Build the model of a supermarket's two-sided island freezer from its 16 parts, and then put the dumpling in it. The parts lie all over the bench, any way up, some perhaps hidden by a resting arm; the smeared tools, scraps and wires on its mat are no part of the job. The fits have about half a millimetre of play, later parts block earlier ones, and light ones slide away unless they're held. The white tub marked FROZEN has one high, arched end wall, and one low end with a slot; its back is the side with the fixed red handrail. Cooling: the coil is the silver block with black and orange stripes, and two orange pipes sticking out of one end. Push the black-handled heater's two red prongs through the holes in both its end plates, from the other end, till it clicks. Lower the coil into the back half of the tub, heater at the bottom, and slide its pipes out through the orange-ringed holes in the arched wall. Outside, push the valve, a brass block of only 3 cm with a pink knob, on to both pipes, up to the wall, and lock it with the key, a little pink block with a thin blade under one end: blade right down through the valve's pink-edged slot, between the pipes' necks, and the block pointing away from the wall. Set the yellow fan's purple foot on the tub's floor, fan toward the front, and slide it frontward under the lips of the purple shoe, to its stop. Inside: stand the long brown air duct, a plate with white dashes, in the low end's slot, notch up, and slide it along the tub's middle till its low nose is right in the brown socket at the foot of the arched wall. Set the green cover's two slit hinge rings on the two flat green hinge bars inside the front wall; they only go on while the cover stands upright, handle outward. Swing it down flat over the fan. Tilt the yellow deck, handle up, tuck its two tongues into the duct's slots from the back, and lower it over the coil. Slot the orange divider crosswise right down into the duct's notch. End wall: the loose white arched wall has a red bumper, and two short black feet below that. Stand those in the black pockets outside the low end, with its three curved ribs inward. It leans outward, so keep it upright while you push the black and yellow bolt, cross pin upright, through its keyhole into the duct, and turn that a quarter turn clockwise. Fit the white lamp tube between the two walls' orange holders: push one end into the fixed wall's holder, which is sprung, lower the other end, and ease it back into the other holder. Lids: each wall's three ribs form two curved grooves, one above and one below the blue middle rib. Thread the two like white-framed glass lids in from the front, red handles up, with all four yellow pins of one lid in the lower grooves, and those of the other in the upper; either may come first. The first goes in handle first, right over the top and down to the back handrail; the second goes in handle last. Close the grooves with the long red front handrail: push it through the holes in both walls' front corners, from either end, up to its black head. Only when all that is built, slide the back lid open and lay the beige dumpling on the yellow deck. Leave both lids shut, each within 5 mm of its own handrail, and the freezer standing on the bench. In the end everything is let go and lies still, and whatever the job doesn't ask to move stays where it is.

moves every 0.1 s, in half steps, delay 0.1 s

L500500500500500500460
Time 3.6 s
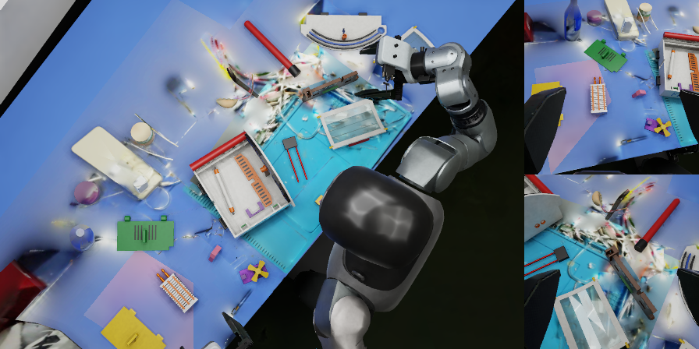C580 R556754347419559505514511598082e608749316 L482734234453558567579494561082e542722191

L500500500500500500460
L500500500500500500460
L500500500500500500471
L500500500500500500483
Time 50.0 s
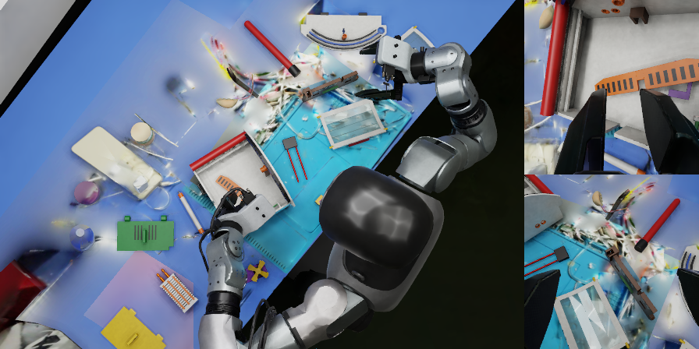C580 R556754347419559505514511598082e608749316 L497781293510576565562546436024e491725221

L504506499510456486506
L504506499508458487500
L508506502508458487506
L509508503508458487505
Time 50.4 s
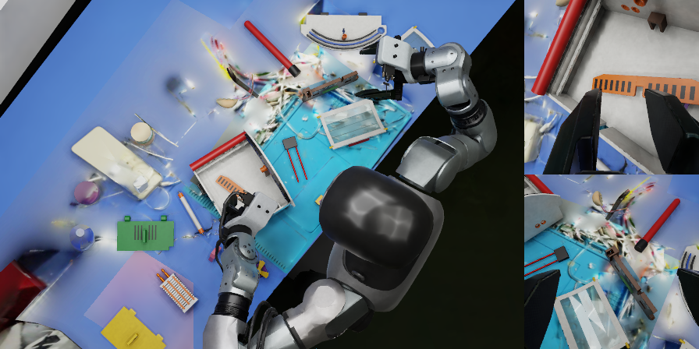C580 R556754347419559505514511598082e608749316 L498782294498571570580543458031e491728221

L510510501510458486505
L507508500510458486500
L507506500510458486500
L508506502508458487500
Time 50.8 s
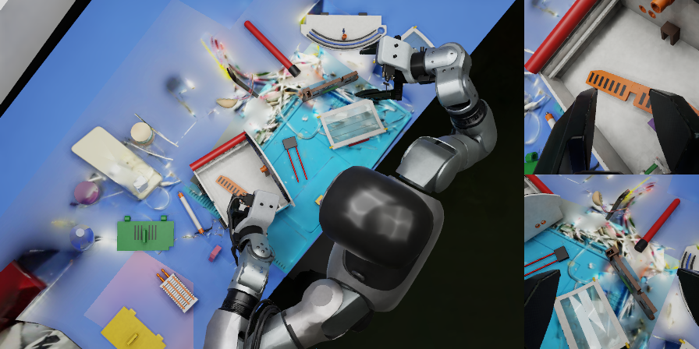C580 R556754347419559505514511598082e608749316 L499784296485567573591538484037e491733222

L507506500508458487500
L507506500508460487500
L506506498510460486500
L507504503513458487500
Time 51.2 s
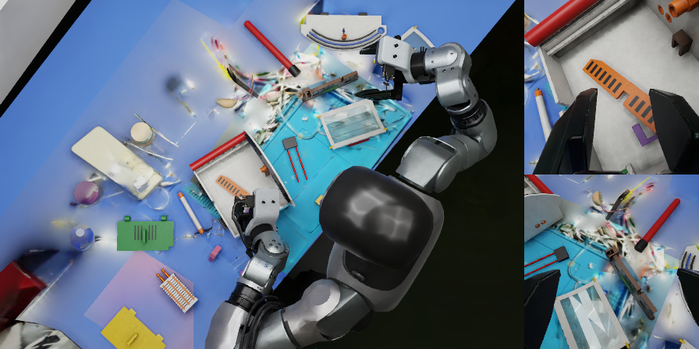C580 R556754347419559505514511598082e608749316 L500786296472565570595531509037e492739225

L502504503513458487500
L502504503513458487500
L498502501513456487500
L501502502513456487500
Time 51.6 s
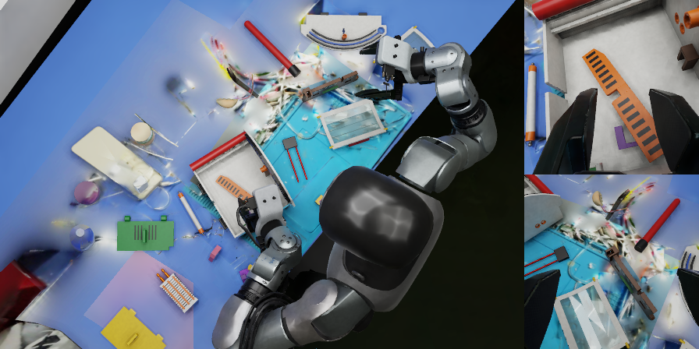C580 R556754347419559505514511598082e608749316 L501787297460563566591521535037e494747227

L498502501513458487500
L497502502512458485500
L496502501512458485500
L496502501512456485500
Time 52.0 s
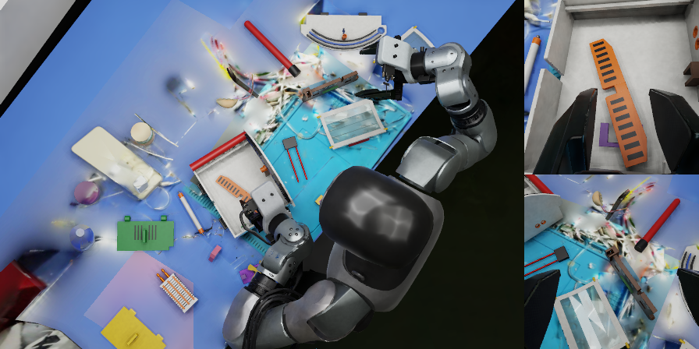C580 R556754347419559505514511598082e608749316 L500788298449564558580511559037e498755230

L494504499511456488500
L494502499511456488500
L494498499509472492500
L494496499505488497500
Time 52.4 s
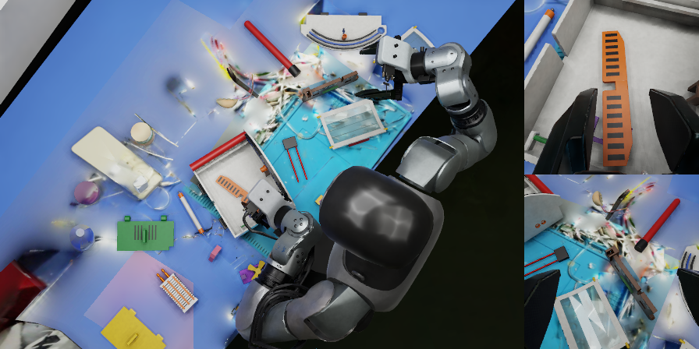C580 R556754347419559505514511598082e608749316 L500789299441565548564501577037e503760234

L495496496
L498498497e508506494
L498498497e508506494
L497496499
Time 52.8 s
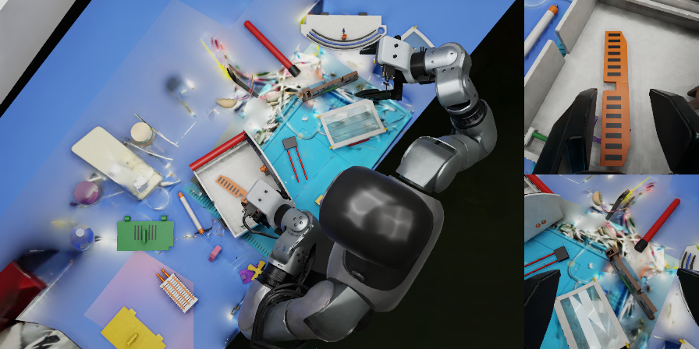C580 R556754347419559505514511598082e608749316 L499789299441566547561499579037e504761234

L497496499
hold
hold
L503496501499498503500
L507494503
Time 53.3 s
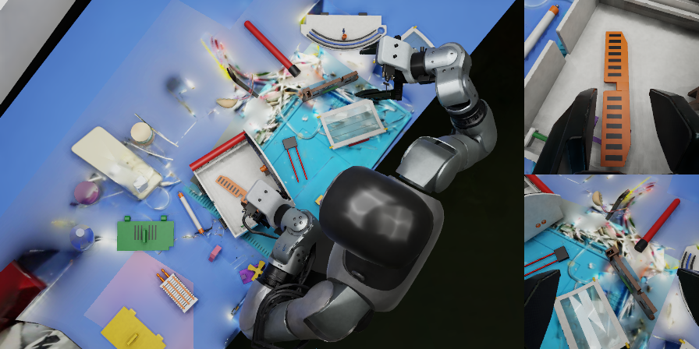C580 R556754347419559505514511598082e608749316 L499789299440565546561499579037e504762234

L504496502
L506498501
L503498501
L503498501
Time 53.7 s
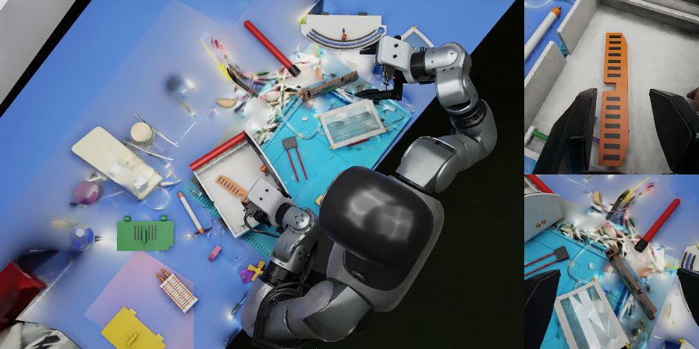C580 R556754347419559505514511598082e608749316 L499789299439565545559500580037e505762235

L503498501
L503498501
L503498501
L503498501
L503498501
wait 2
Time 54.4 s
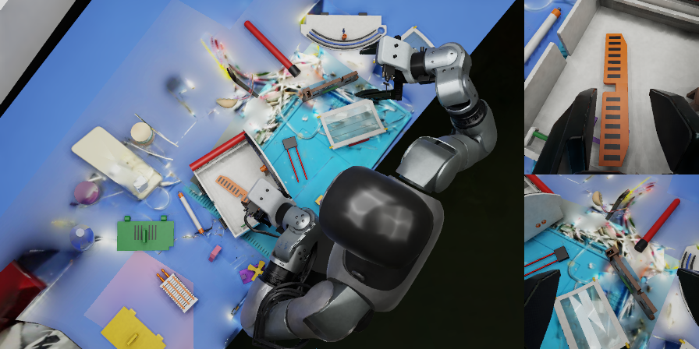C580 R556754347419559505514511598082e608749316 L499789299439565545560500580037e505762235

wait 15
L492508503
L484514506503500498500
L478522510
L474524508
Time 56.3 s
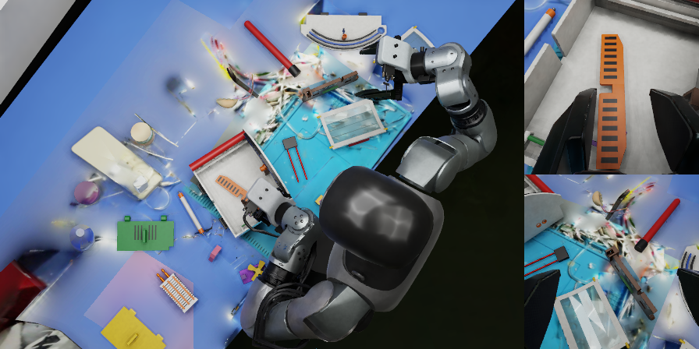C580 R556754347419559505514511598082e608749316 L499789300440565547561498579038e505762235

L471526503497496502500
L474526493491496504500
L475528488489496505500e510506493
L476530485486494504500e511508495
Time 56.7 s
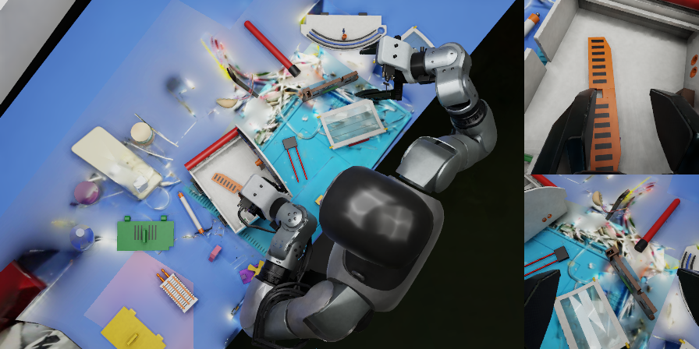C580 R556754347419559505514511598082e608749316 L498789304443563553562490578038e505762235

L474532486484496506500
L473536484483496507500
L472538483483496507500
L490512499
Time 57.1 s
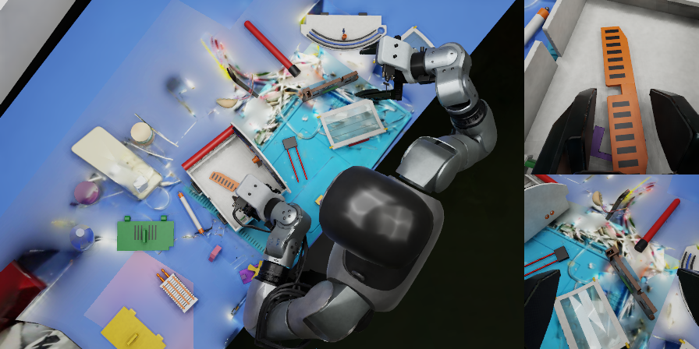C580 R556754347419559505514511598082e608749316 L494794303440565547560497580038e506763235

L494504502
L497500502
L497500502
L497500502
L497500502
L497500502
L497500502
L497500502
L497500502
L497500502
L497500502
L497500502
L497500502
L497500502
L497500502
L497500502
L497500502
L501496502499498503500
L505494504
L503494501
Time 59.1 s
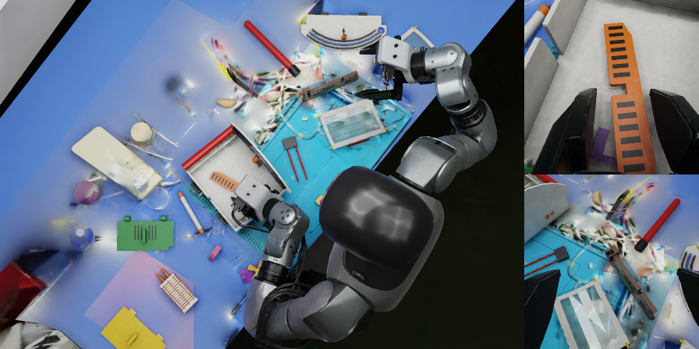C580 R556754347419559505514511598082e608749316 L493795302440565546560499580038e506763235

L501496502
L499496503
hold
hold
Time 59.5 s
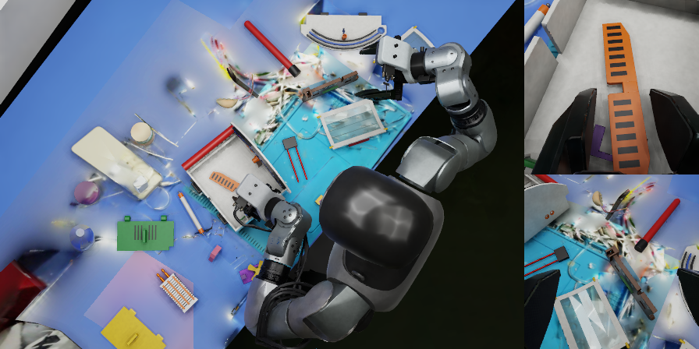C580 R556754347419559505514511598082e608749316 L494795303440565546559498580038e506763235

hold
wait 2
L496502501
L492506498502502499500
L493506500
